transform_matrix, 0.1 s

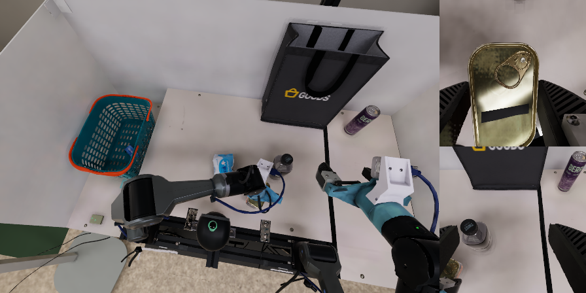R 204 -276 463, 76 4 -65, 4 -100 -2, 94. L 163 -99 219, 8 -25 -97, -31 -93 21, 63. Camera 1 15 947, 41 7 -91, 16 -99 0
right matrix: 0.647 0.041 0.762 0.204 0.012 -0.999 0.043 -0.276 0.763 -0.018 -0.647 0.463; gripper: 0.094
left matrix: 0.946 -0.313 0.083 0.163 -0.284 -0.927 -0.246 -0.099 0.154 0.209 -0.966 0.219; gripper: 0.063

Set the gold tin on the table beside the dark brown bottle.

right matrix: 0.646 0.040 0.762 0.204 0.013 -0.999 0.042 -0.276 0.763 -0.018 -0.646 0.463
left matrix: 0.941 -0.323 0.097 0.166 -0.288 -0.920 -0.264 -0.104 0.175 0.221 -0.960 0.204; gripper: 0.022
